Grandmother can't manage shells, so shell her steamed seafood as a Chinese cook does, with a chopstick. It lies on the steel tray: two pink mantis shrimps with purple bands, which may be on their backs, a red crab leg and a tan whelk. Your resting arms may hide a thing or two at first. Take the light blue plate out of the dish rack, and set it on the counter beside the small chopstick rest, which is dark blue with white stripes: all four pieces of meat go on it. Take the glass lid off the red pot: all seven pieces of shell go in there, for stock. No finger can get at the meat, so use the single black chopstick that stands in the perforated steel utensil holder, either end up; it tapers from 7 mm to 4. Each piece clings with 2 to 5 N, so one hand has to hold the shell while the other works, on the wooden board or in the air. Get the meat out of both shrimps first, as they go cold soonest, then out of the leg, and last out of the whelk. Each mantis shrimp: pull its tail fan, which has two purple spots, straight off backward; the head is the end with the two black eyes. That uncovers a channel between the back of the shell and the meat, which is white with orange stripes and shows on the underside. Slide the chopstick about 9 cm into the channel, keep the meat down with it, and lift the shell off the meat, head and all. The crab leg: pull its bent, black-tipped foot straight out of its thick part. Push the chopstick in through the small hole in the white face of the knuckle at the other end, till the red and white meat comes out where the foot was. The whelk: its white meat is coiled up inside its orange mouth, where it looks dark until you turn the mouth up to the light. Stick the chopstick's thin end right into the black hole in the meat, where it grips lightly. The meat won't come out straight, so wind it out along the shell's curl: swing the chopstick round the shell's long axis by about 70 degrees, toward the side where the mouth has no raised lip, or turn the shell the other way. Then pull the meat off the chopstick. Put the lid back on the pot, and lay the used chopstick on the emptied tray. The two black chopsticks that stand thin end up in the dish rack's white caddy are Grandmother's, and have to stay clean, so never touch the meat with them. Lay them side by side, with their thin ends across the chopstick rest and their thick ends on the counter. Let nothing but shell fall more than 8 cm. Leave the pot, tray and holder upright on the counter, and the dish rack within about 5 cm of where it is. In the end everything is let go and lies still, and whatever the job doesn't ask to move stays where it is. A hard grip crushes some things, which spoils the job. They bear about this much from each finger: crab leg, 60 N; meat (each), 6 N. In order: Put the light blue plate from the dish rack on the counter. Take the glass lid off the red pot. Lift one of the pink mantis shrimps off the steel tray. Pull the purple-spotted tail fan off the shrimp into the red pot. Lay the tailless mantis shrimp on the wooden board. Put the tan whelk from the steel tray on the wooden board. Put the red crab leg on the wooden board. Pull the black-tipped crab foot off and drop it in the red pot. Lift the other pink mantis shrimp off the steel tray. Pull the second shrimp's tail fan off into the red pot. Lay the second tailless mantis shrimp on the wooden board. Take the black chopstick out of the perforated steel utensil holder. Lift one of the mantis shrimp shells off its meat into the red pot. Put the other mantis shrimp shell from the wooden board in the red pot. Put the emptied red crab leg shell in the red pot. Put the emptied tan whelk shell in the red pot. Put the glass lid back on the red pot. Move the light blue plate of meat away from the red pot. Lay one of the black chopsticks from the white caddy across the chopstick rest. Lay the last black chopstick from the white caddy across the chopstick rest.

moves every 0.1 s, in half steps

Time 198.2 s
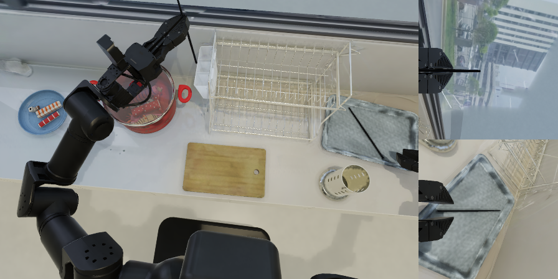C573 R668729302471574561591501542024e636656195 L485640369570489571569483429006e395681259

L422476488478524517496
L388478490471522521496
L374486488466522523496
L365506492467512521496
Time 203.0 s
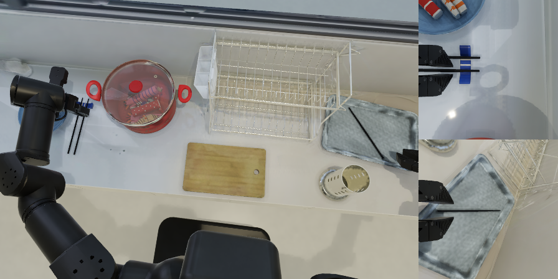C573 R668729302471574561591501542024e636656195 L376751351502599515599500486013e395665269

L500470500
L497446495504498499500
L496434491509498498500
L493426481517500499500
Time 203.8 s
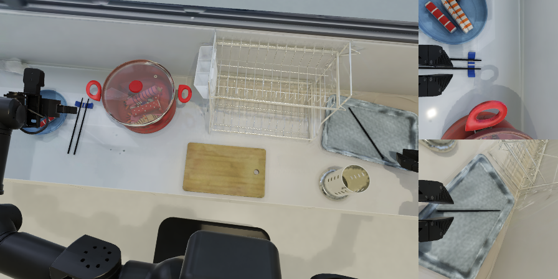C573 R668729302471574561591501542024e636656195 L375727345506593536599499487013e377656246

L489464474514500502500
L496488484506500502500
L491502489
L501506496
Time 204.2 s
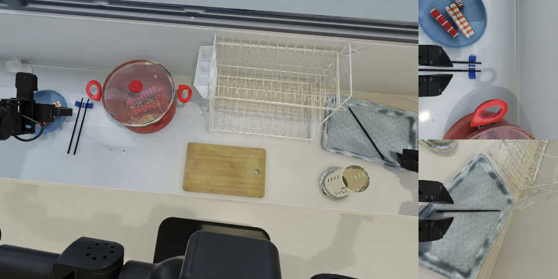C573 R668729302471574561591501542024e636656195 L374724342505592540599500487013e374648239

hold
hold
hold
hold
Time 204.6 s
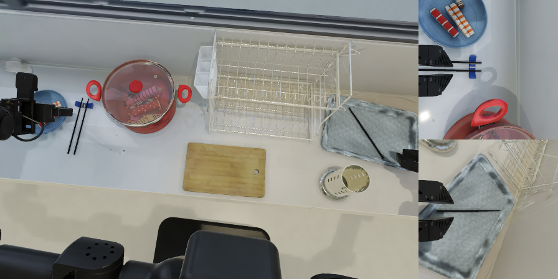C573 R668729302471574561591501542024e636656195 L374724342505592540599500487013e374648239

hold
hold
hold
hold
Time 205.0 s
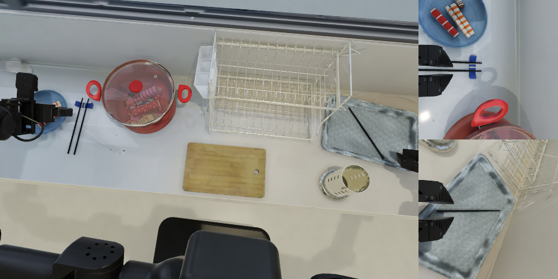C573 R668729302471574561591501542024e636656195 L374724342505592540599500487013e374648239

hold
hold
hold
hold
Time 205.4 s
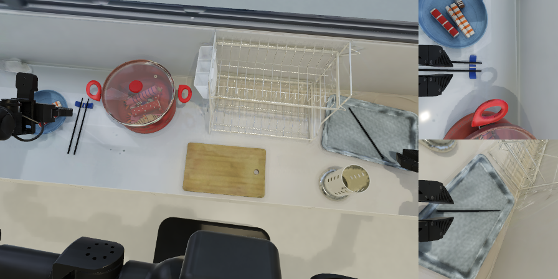C573 R668729302471574561591501542024e636656195 L374724342505592540599500487013e374648239

done
